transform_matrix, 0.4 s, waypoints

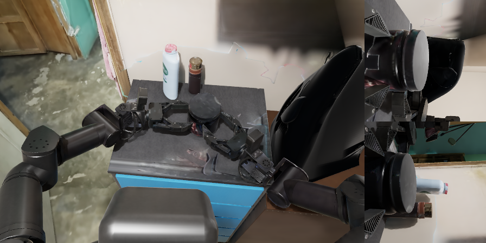R 553 -102 90, 73 68 -1, 68 -73 -1, 84. L 574 -27 79, 19 -97 -14, -98 -19 0, 80. Camera 0 -48 867, 57 5 -82, 10 -100 0
right matrix: 0.012 0.683 0.730 0.553 -0.004 -0.730 0.683 -0.102 1.000 -0.011 -0.006 0.090; gripper: 0.084
left matrix: 0.026 -0.981 0.191 0.574 -0.138 -0.193 -0.971 -0.027 0.990 -0.002 -0.141 0.079; gripper: 0.080

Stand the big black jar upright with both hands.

right matrix: 0.008 0.694 0.720 0.551 -0.002 -0.720 0.694 -0.096 1.000 -0.007 -0.005 0.087; gripper: 0.079
left matrix: 0.021 -0.984 0.177 0.569 -0.139 -0.178 -0.974 -0.033 0.990 -0.005 -0.140 0.074; gripper: 0.074
